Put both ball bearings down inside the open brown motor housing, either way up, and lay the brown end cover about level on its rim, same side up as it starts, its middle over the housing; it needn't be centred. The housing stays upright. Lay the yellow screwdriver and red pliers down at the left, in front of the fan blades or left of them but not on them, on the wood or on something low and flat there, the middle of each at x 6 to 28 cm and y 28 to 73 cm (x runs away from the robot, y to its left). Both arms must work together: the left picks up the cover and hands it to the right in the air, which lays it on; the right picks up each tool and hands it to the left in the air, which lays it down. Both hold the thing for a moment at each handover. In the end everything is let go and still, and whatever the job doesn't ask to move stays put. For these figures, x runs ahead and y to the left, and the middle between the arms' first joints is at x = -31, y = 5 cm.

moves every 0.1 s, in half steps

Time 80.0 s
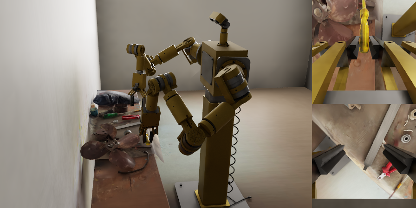C520 R470690744493599485422504562082e491640807 L490682607492588546599501516020e540641536

R488536583504540496500e505518567 L520504361498492498490e573494437
R488534583504540498500e505512567 L518504363498492500490
R485532587506540499500 L518508367500492500490
R485532585504540496500 L520512363500492498490
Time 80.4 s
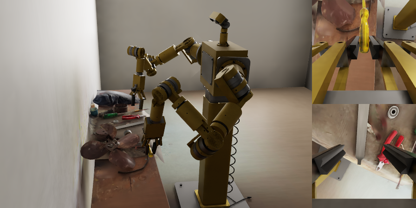C520 R468696760491599490444503583082e493644820 L493683579490589545598502519020e555639524

R488530581504538496500 L520520365500492498490
R489530583504538496500 L518528367500492498490
R491524573504536498500e512498560 L517544373500492498490
R491522567504532498500e510494557 L516554379500492498490
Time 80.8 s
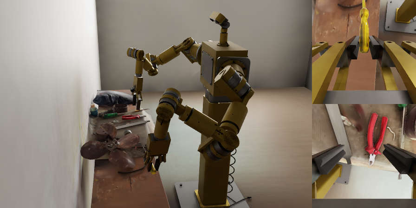C520 R465702776491599496470502595082e496646830 L496690552488588545597502522020e566636518

R490516555504522498500 L515576411500492496490
R494514542502518498500 L512592441500494496490
R498506522500510500500 L511580475
R499502510 L507566495500496498490
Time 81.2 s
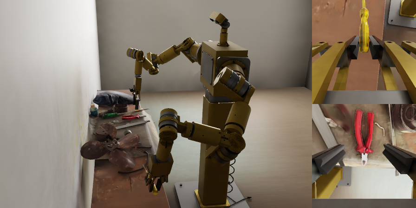C520 R464704783491600498480500598082e497646836 L497706541487588545597501526020e572638517

L504536500
Re496490504 L508512501e499512506
Re496490504 Le495508506
L498500504
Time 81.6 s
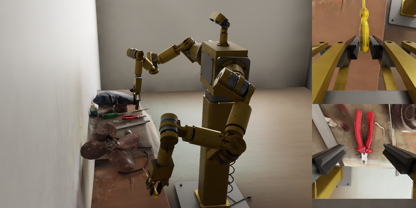C520 R464704783491600497479501598082e497646837 L498709541487588545596501527020e573641518

hold
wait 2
R494528497 L500516500
R486556495500502500500 L498532500
R492564497 L502534502
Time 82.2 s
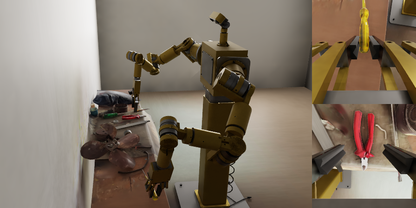C520 R462710782490599497480501598082e499648838 L498713541487588545596501527020e573642519

R496558500 L502528502
R498546500 L502524500
R502538500 L502522502
R502524500 L502518502
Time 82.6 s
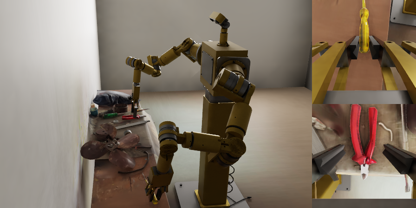C520 R461719782490600497480501598082e501651838 L498717542487588545596501527020e573644519

R504514500 L502514502
R502506500500502498460 L500506500500500500520
R502504500500502498460 L500502500500500500520
R500500500500500500460 L500500500500500500518
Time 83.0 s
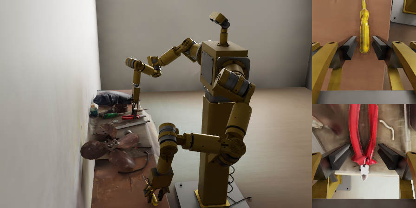C520 R461721782491600498481501598063e502652838 L498718542487588545596501527037e573644520

R500500500500500500460
R500500500500500500460
R500500498500500500460
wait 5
R500480500 L502470502
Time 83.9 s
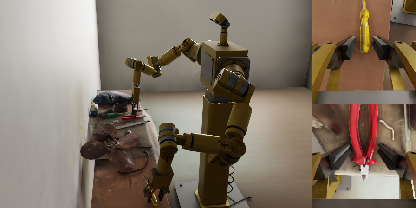C520 R462720783492600498481500598063e501651838 L498718542487588545596501527038e573644519

R500460500500498500490 L501442506
R496436500500484502490 L501410514500502500500
R496422500500472502490 L504388524502504502500
R495414485500466502490 L495386548502506504540
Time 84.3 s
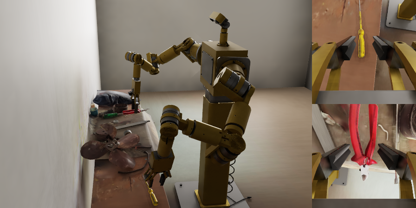C520 R462708782493600497467500594063e497646836 L499699547488588546597500525044e571639518

R497410470500462502490 L491392567500504502540
R501430446498460502490 L483418593500506504532
R505454432498458502490 L475442610502506504513
R514470417500458502490 L475462624502508502500
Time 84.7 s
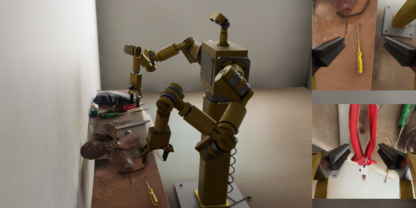C520 R464695771493600495440500580063e491638828 L496684567489588547597499523081e561638520

R515476407500460502490 L473472630502508504500
R518482399498460500490 L474478632504508504500
R520484398498460500490 L474480632502508502500
R520484398500460500490 L474480632502506502500e415514566
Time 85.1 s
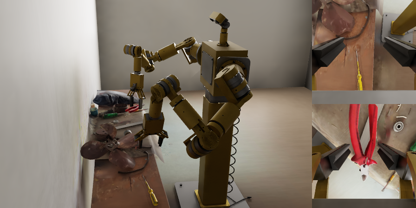C520 R468692751495600493419501558063e489635813 L491680594490587549598500520082e547640530

R520482400500460500490 L474478632502506502500
R520482398498460500490 L478480634504508502500
R520482398498460500490 L478482636504508502500
R522482400500462500490 L480488635502508500500
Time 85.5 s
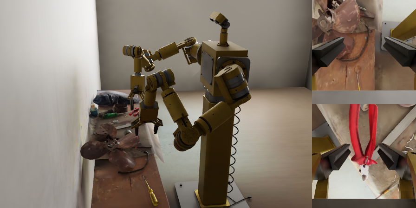C520 R471689731498600491405501532063e489629796 L486677621492586550599500517082e532642545

R522482398500462500490 L482488635502508502500
R522484400500462500490 L484492637502506502500
R521484408500464500490 L488496636502506500500
R518484419500468500490 L488498637502508500500
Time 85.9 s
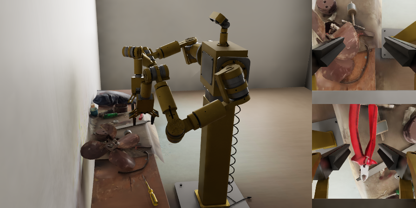C520 R475687711501600491400501505063e492621780 L482676648493585552599500513082e520640563

R517486431500474500490 L488498636502508500500
R513490447498482500490 L489500626
R512492461498486500490 L492500614500504500500
R506496481500492500490 L495500586500504500500
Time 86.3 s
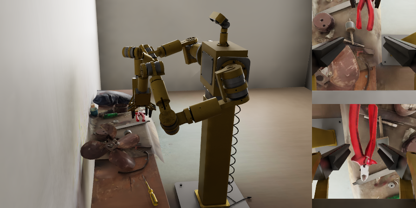C520 R477685702502600490400501492063e496616772 L480676672494585552599500511082e514638579

R503498494 L497498564
L499498532
L501500510
hold
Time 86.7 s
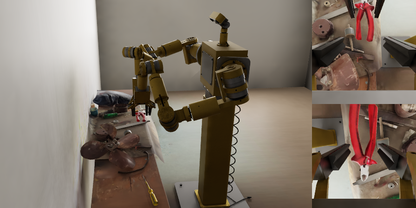C520 R478685702502600491400501491063e496616771 L479676678495585552600500510082e513637585

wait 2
L499518514502502500500
L499538528
L503546528502500500500
L503542526
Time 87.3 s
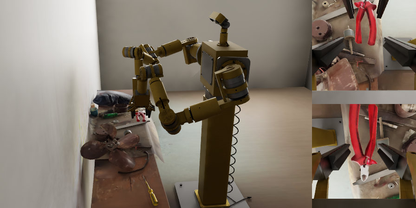C520 R478685702502600491400501491063e496616771 L478682683494584554600501510082e514641587

L504538522
L502534520
L501522512
L501512506
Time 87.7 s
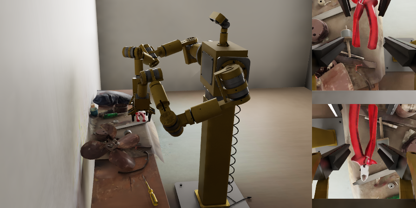C520 R478685702502600491400501491063e496616771 L479688687494584554600501510082e516643588

L502506504502500500460
L502504502502500500460
L500502500500500500460
L500500500500500500460
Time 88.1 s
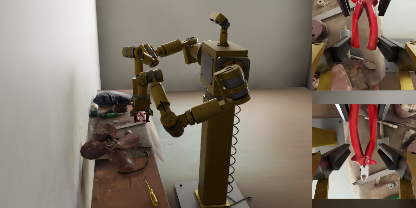C520 R478685702502600491400501491063e496616771 L479689687494584555600501509056e516644588

L500500500500500500460
L500500500500500500460
hold
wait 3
R500500500500500500526
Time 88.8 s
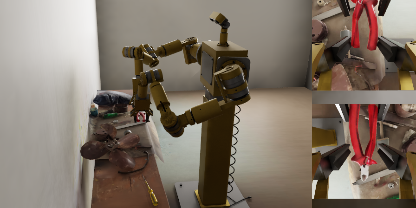C520 R478685702502600491400501491063e496616771 L479689687494584555600501509056e516644588

R500500498500500500526
R500500498500500500524
R500500500500500500507
hold
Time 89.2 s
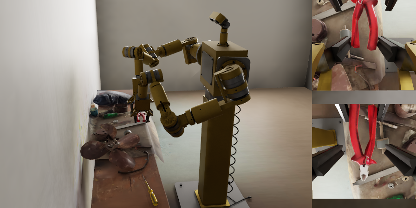C520 R478685701502600491400501491087e496615771 L479689687494584554600501509056e516644587

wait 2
R500480502 L503496470
R499462506 L506492440
R484460514500508502466 L506488406
R471466523498514502466 L508488384500496500490
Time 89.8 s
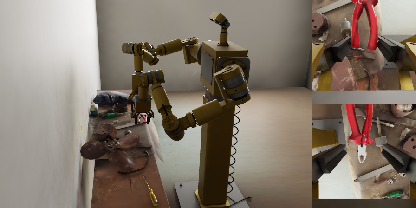C520 R476679703501600491400501495069e495613772 L481687673494584554600501509056e518646578

R454492536498526502475 L503492370498490500490
R439518546498536502494 L506494364498486500490
R434532552496538502500 L506496360500484500490
R434536556496538502500 L506496360500484500490
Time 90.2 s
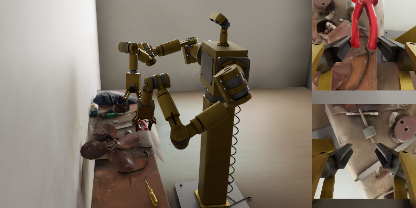C520 R464682712497599488402500520051e491616780 L483685646490584553598501518056e527648558

R432538557498540502500 L506498360498484500490
R432536555498540502500 L506496360498484500490
R434536556496538502500 L508496360500482500490
R434536558496540502500 L508496360500482500490
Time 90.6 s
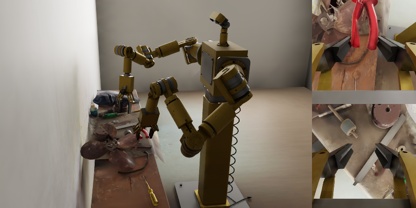C520 R450689723492599487412499548051e488622790 L485684618484584552596501528056e540647540

R434538558498540502500 L506502358498484498490
R434536556498538502500 L502502358498482498490
R436536554496538502500 L492508360498482500490
R436538556496540502500 L486516362498482500490
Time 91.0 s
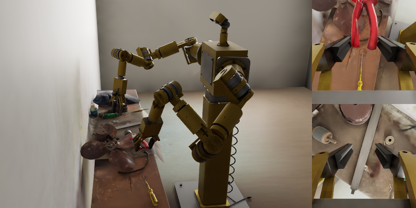C520 R436696734486598487430499572051e487626797 L484684589478584549592501539056e554644527

R440538556498538500500 L475524371498484498490
R440536554498538500500 L463530372500484498490e522494486
R449530545498534502500 L456542381500482498490
R458528538498528502500 L455552389500482498490
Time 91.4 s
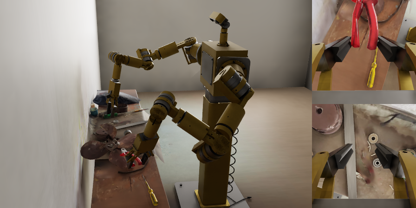C520 R424702744482598490452500587051e487628800 L476692563473585546587501549056e560643524

R469522529498520500500 L468572420500484498490
R475518524498516500500 L477590445500484498490
R487508513500508500500 L494586475500490498490
R497502506 L503570494500492498490
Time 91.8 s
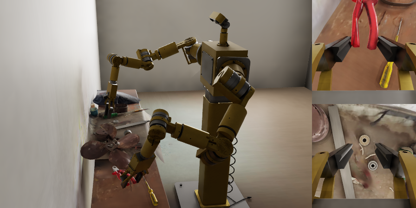C520 R420706748481598491460500592051e487628801 L471707553469585543582501557056e563647524

L506538503
L506514503
hold
hold
R488520495500496500496 L500514500
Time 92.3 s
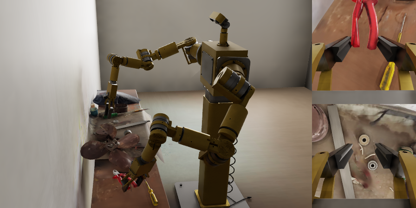C520 R419707749481598491459500591051e487628801 L471711553469585542582501558056e565648525

R479542490502490502500 L500530502
R483546488502490500500 L502534502
R485544490502490500500 L502528500
R493534493 L502524500
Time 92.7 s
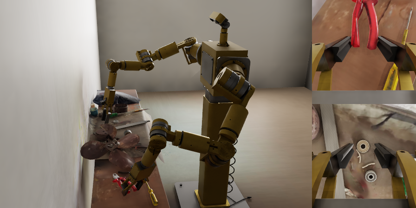C520 R415715747480598491453499588048e488628797 L471717553469585543581501558056e565650526

R500528496 L502522502
R500520498 L502518502
R502514500 L502512500
R502506498500500500460 L500506500500500500520
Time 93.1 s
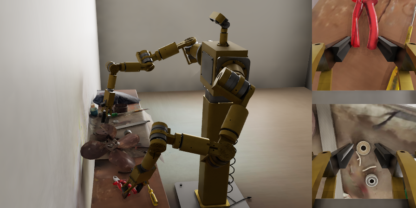C520 R414718747480598491453499588042e488629795 L471720553469585543581501558056e566651526

R502502500500500500460 L500502500500500500520
R500500500500500500465 L500500500500500500518
R500502500500500498473 L500500500500500500505
R500500500500500498473
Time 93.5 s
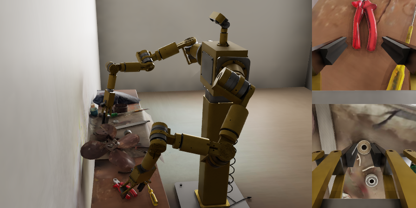C520 R414719747481598491453499588029e488628795 L471720553469585543581501558074e566651526

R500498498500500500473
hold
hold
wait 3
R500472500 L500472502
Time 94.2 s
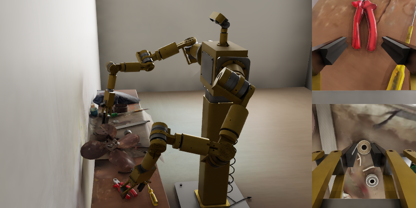C520 R415718747481598492453499588029e488627795 L471719553469585543581501558074e565651526

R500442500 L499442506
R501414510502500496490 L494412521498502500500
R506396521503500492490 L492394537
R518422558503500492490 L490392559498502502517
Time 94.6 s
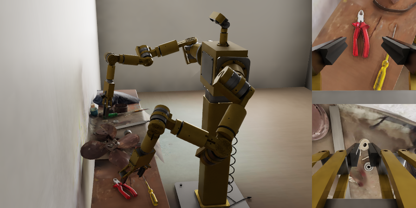C520 R417704749485599493452499588019e486619794 L471704558470585542582500558074e562647525

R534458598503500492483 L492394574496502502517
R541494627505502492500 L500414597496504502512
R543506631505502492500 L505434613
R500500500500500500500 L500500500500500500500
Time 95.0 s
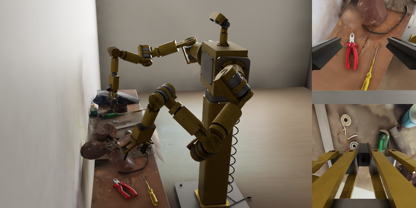C520 R424699770491599495453500588000e485625814 L472687576471586541582501557091e552644528

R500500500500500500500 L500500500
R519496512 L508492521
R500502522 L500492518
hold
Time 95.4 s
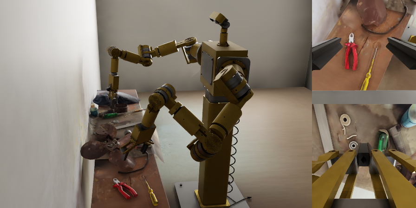C520 R425698770491599495452500588000e485625813 L473687577471587541581500558091e552644528

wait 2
R495498469500510502540
R488498438498518504540
R485514408497524506540
R482532396497530506525
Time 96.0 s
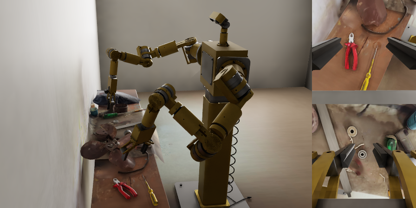C520 R422701758487599496468500595045e486624804 L473687577471587541581500558091e552644528

R493542415498524504511
R500544442498516502505
R503528474498508500500
R505510492
